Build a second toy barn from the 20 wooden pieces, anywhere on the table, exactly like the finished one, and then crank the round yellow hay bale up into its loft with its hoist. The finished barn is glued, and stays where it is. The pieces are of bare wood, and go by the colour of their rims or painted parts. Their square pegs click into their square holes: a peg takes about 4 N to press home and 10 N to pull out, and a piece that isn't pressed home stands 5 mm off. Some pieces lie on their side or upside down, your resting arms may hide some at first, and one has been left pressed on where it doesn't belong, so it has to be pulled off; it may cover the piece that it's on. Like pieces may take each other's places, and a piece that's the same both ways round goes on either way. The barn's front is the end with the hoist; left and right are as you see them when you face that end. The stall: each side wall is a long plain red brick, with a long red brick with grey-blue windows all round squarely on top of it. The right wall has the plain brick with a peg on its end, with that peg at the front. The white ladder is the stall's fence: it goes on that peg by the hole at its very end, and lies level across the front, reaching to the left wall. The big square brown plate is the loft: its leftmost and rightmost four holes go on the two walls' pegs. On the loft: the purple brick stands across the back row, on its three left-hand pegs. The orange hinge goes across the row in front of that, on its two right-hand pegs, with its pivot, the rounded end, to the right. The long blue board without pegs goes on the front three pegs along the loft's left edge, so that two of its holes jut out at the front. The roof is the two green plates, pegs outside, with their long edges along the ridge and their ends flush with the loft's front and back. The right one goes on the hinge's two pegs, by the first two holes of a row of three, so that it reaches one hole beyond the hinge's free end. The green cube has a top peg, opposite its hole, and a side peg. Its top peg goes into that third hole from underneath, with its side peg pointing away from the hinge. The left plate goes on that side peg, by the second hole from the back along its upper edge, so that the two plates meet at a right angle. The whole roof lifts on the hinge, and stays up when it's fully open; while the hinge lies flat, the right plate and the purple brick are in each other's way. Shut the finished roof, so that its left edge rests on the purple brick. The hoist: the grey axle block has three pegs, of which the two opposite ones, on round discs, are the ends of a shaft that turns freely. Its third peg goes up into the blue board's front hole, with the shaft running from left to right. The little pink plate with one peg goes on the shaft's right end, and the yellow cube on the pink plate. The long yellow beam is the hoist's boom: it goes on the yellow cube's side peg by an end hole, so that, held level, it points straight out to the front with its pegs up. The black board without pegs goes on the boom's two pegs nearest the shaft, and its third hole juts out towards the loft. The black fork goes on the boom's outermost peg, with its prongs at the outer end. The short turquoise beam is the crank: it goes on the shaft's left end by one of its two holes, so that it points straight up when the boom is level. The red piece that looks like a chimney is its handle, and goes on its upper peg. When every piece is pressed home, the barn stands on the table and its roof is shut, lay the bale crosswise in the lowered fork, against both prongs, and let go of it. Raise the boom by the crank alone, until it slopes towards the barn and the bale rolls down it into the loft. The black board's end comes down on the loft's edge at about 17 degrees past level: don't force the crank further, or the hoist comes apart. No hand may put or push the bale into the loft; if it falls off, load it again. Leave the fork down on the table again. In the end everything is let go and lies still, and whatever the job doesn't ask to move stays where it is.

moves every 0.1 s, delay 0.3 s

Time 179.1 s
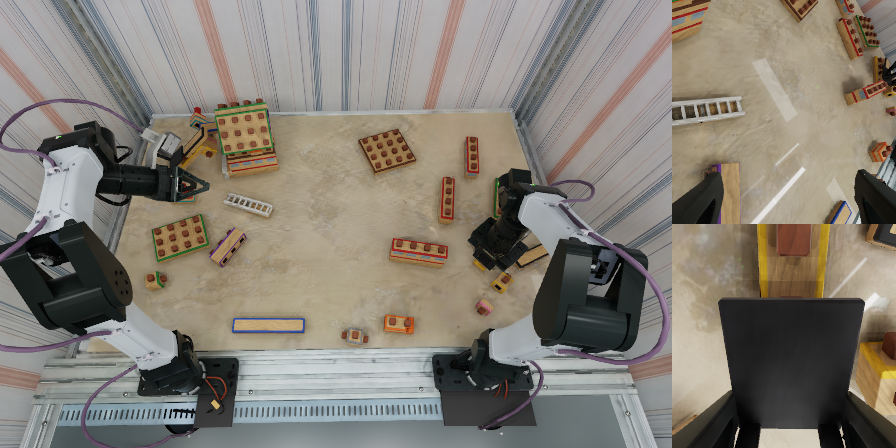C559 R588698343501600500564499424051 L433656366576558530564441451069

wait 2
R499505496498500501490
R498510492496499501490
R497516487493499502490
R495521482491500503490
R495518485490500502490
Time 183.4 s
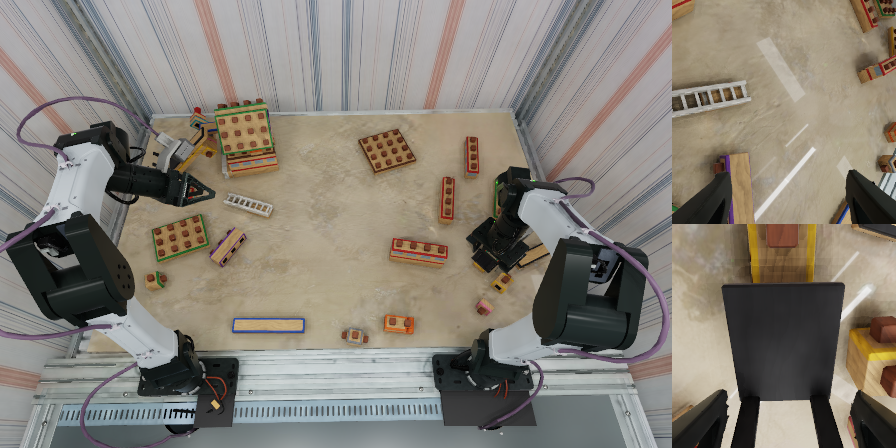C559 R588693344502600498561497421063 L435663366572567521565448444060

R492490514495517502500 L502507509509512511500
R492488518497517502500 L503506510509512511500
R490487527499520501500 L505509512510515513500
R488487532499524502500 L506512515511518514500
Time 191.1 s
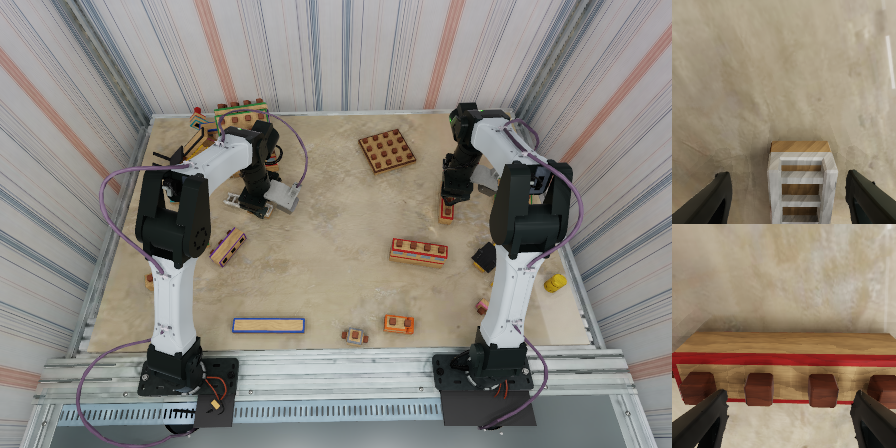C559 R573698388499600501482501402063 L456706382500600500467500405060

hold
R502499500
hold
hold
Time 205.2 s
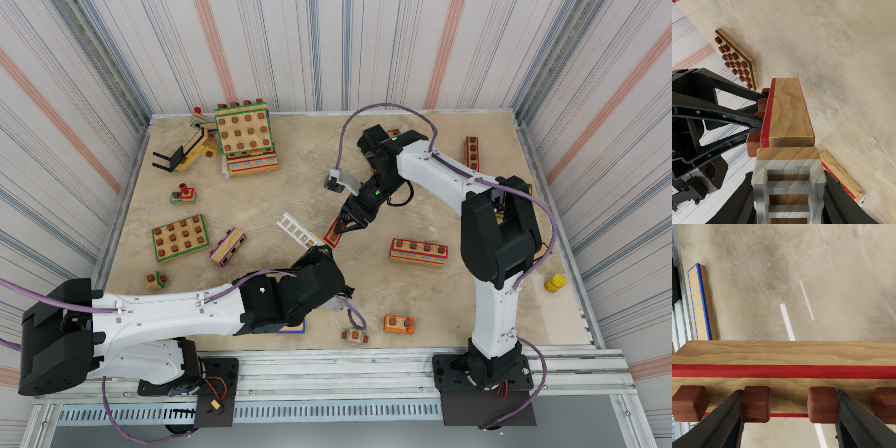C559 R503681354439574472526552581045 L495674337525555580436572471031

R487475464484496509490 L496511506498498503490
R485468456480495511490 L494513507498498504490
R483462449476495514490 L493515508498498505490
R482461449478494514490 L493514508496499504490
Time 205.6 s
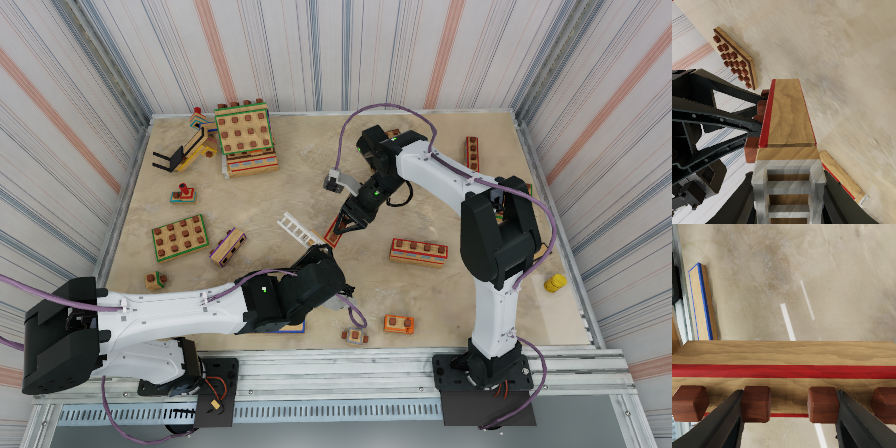C559 R503681354439574471526552581045 L495675338525554580437572471031

R482461449480493514490 L492513509495499504490
R481462449478492515490 L493513508495497505490
R481462449475492516490 L494512507496495506490
R481463449474493515490 L494513505498495506490
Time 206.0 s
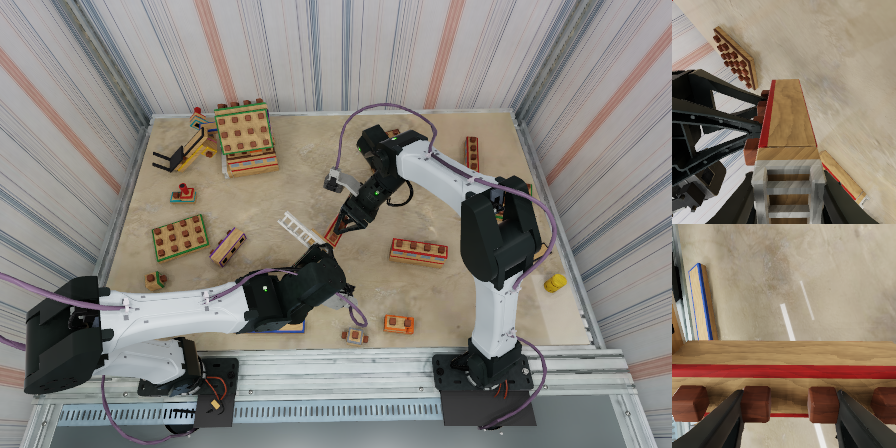C559 R503681354439574472526552581045 L496675339525555580436572471031

R482463447472495514490 L494513504501495505490
R483461445473497513490 L492513502501498504490
R484460444474498512490 L491514502502500504490
R483459443476497512490 L490513503500501503490
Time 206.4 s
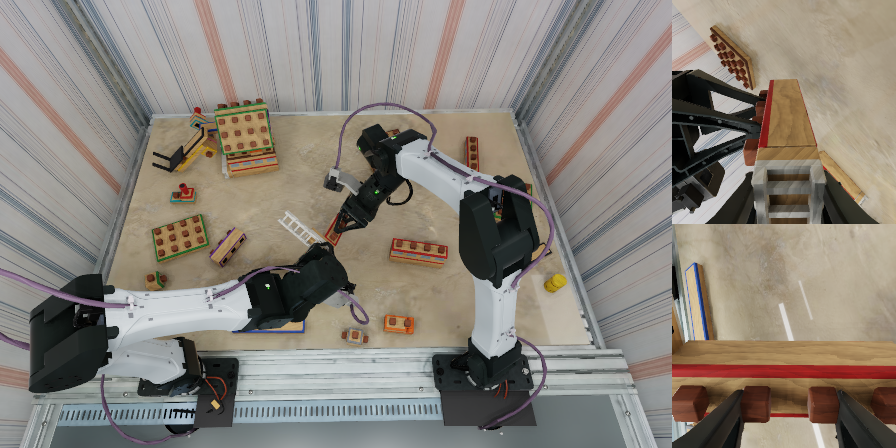C559 R503682355440574472526552582045 L496676339524555580436571470031

R483459443476497512490 L490512502499500504490
R483458443476497512490 L490511502498500505490
R484458443475497512490 L491510503498500505490
R484458443475497512490 L491511503498500505490
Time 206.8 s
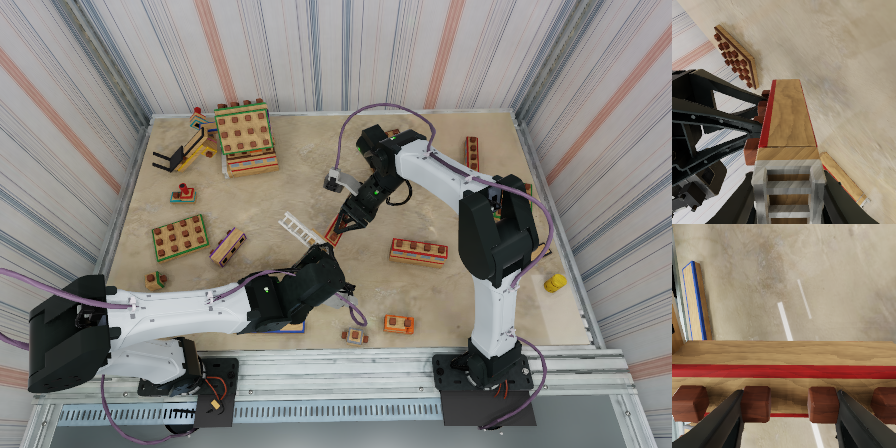C559 R503682355440575472526551582045 L496677339525553581438573472031

R484458443475497513490 L491510503498499505490
R484458443475497513490 L491510502498499505490
R484458443475497513490 L491510502498499505490
R484458443475497513490 L491510502498499505490
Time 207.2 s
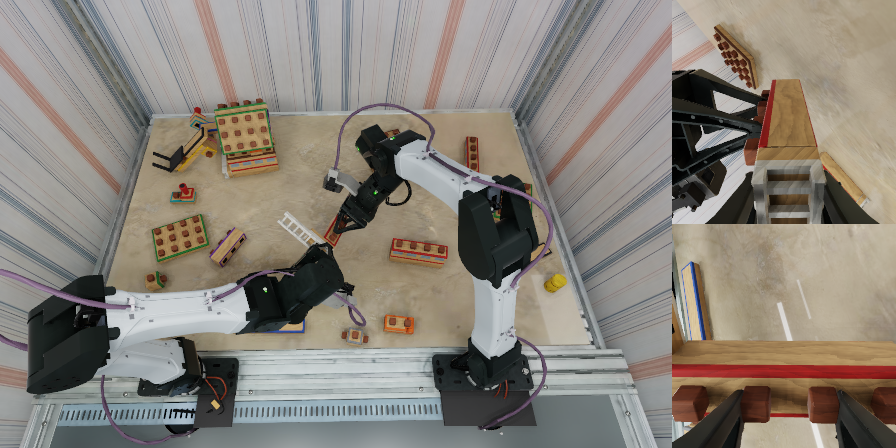C559 R503682355440575472526551582045 L495677339526553581438573472031

R484458443475497513490 L491510502498499505490
R484458443475497513490 L491510502498499505490
R484458443475497513490 L491510502498499505490
R484458443475497513490 L491510502498499505490
R484458443475497513490 L491510502498499505490
R500500500500500500490 L500500500500500500490
hold
R499499498
R499498497
R500500500 L500499499
R501501503501500500490 L500498498
R501503505 L500497498
R502503506501501499490 L500497498
R502503505 L500497498
R502503505 L500497497
R502503505 L500497498
R502503505 L500497498
R501502503 L499499499
R500500500500500500490 L499500500
R499500500
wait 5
L500500500
L500501500500500500514
L500501500500500500513
L500501500500500500512
hold
R501502499
R501502499
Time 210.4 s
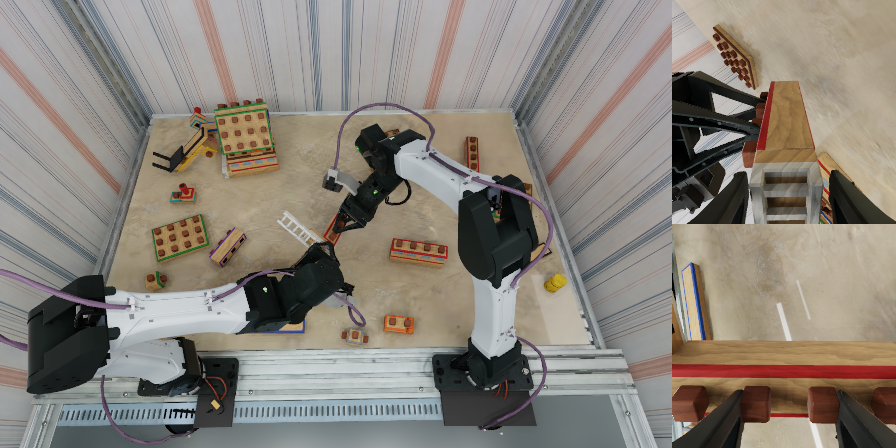C559 R502682355440575473526551582045 L495677339525553581437573472042

R504505500502498496490 L496498494499500501500
R506509501505496492490 L492496487499500502500
R509512501507493489490 L488494482498499503500
R511513501509492487490 L485491479498498503500
R513512501509490486490 L473487485497496502500
R515511501509490485490 L462481491497495501500
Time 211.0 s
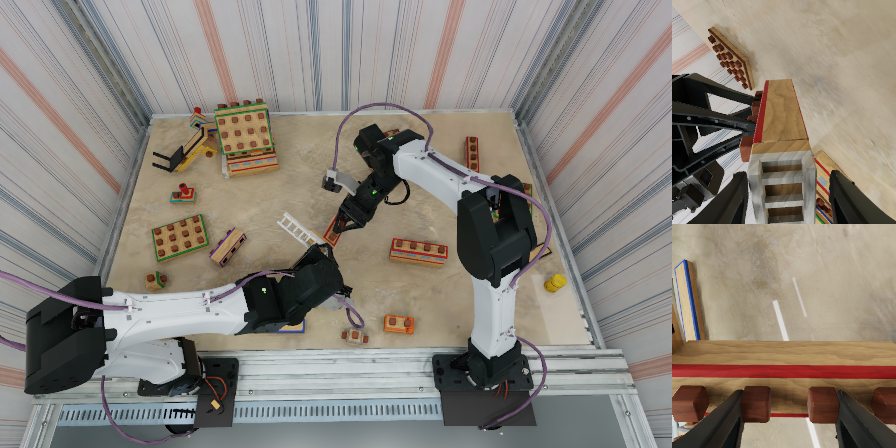C559 R502684356444579474527547584045 L494677337526555579435571472043

R515511501509489485490 L456476495496494500500
R517511501509489484490 L452479496494493498500
R518510501508489484490 L451487495491493498500
R518509502508489484490 L454490493490493497500
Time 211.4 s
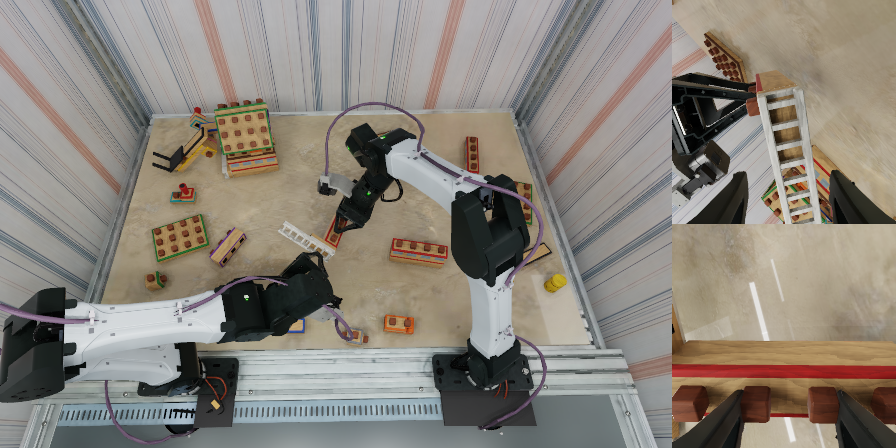C559 R503686359454587480525534591045 L486671332525557578435570470043

R518508501507489484490 L466494494489493496500
R518506500506489485490 L477497496488493494500
R518506500506490485490 L486498498488492493500
R518505500506490485490 L490495499488492490500
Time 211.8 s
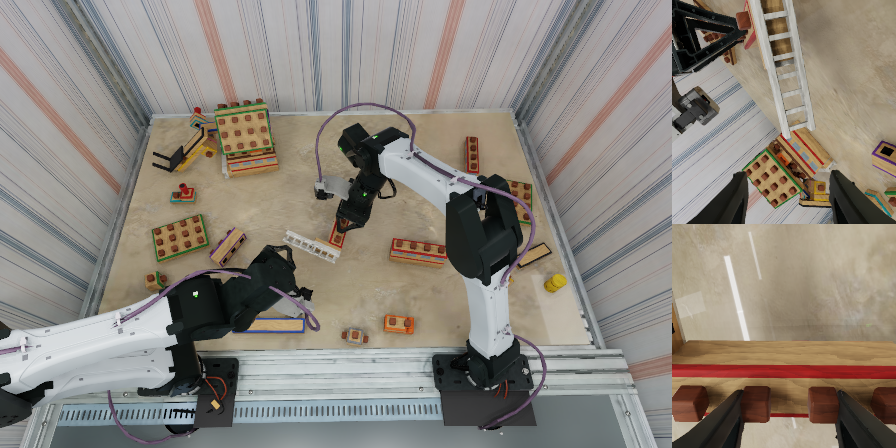C559 R505688361466593485520523595045 L472666331522561576441570461043

R520505503508488482490 L492492501487489488527
R522504505509486480490 L492492503485486485527
R521504508511485479490 L494493504483484484514
R521503509511485478490 L496497503481484485500
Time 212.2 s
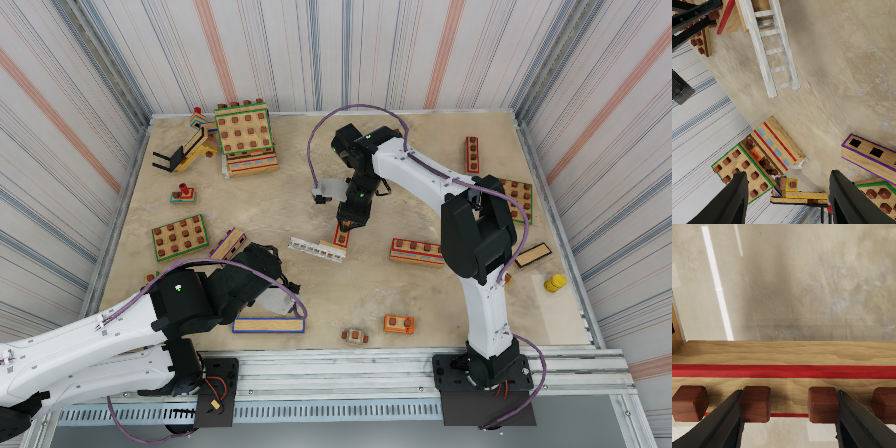C559 R507690363477597490514513598045 L467666331519569570448567448055

R518512507509487482490 L497500502480484486500
R515521505506490486490 L498499501480484485500
R515524501502494489490 L497499500481483485500
R514526499500496492490 L498498500481483485500
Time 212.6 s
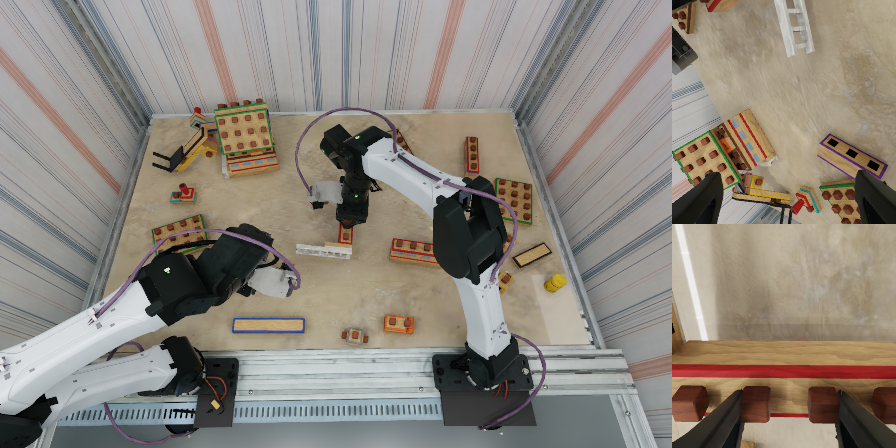C559 R508690366490599499504502600045 L465665334517575564465565433069

R512523498500497493490 L498497500481482485500
R512520497500497494490 L498497500481482485500
R510514498500497495490 L498496499482482485500
R510511498500497495490 L498496499482482485500
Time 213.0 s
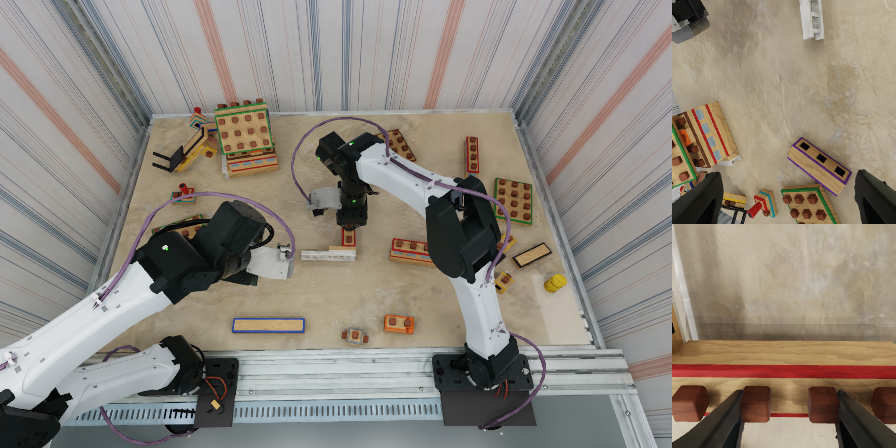C559 R510696366496600500500500600045 L463664336516584552488554417069

R510509499500498495490 L499496499482481485500
R510508498500498495490 L499495499482481484500
R510508498500498495490 L499495499482481484500
R510508497500498495490 L499494499482481484500
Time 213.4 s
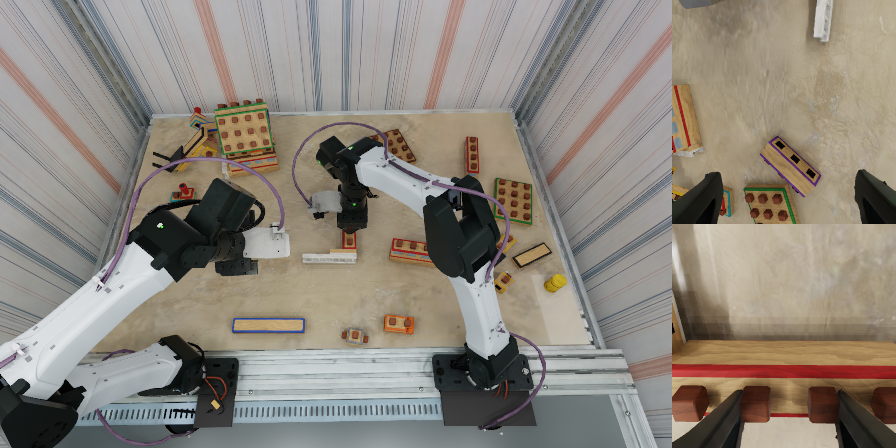C559 R510697366496600501500499600045 L461663337518589542511541409069

R509507498500498495490 L499493500482481484500
R507504499500498497490 L499494500482481484500
R503501500 L498494501482481484500
R502500499 L497495501482482484500
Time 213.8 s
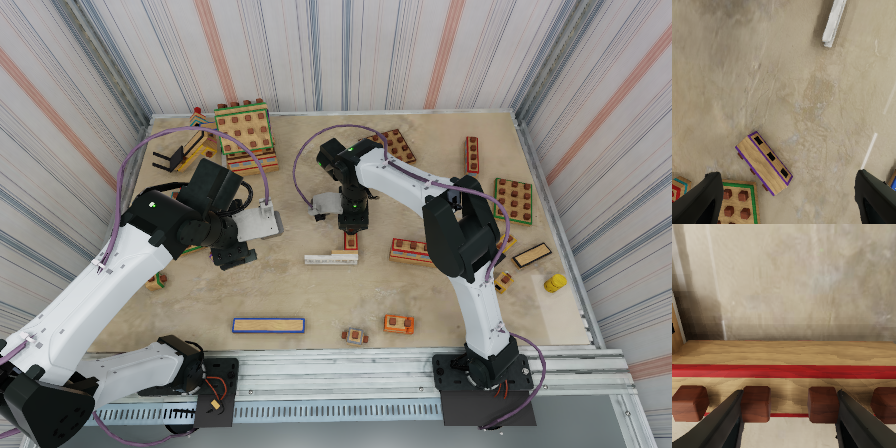C559 R511699365499600500499500600045 L459662339522592533533525409069

L496495503483482483500
L495496504484482483500
L494496505485482482500
L494495507485482481500
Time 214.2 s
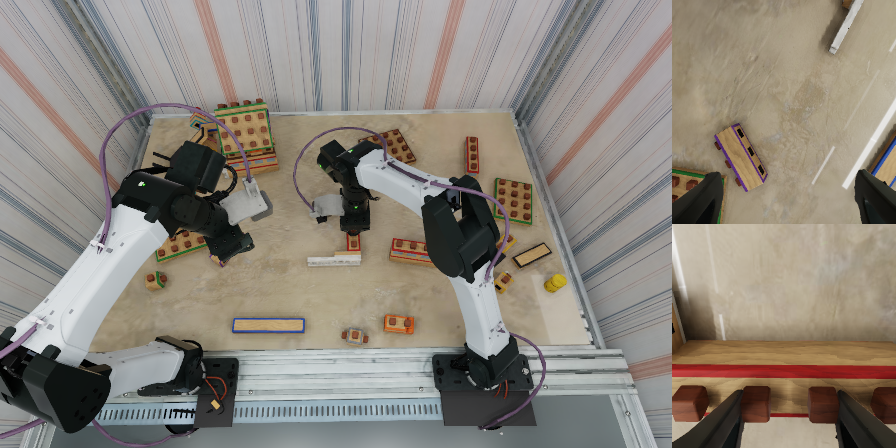C559 R512699365500600501497499600045 L455661342529593525553507415069

L492494508486482480500
L492494509486482480500
L491493509487482480500
L491492509488482479500
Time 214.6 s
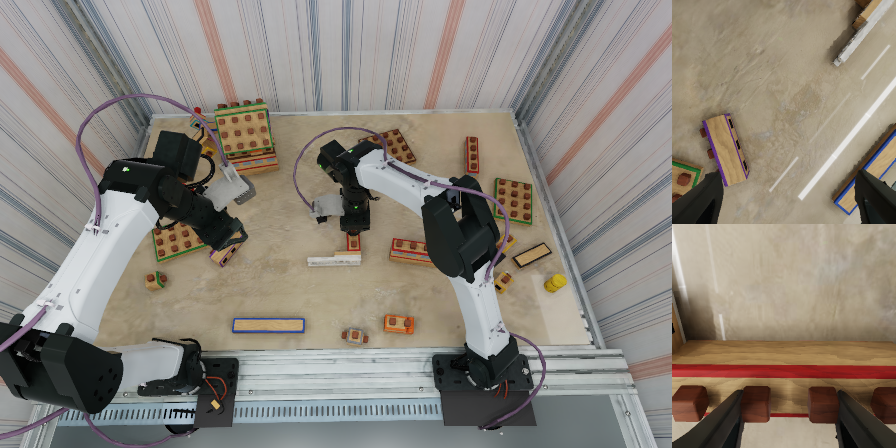C559 R512699365500600501497499600045 L450661345537590521569489428069

L489491509489482478500
L488490509489482478500
L487488510490482477500
L487487511491482477500
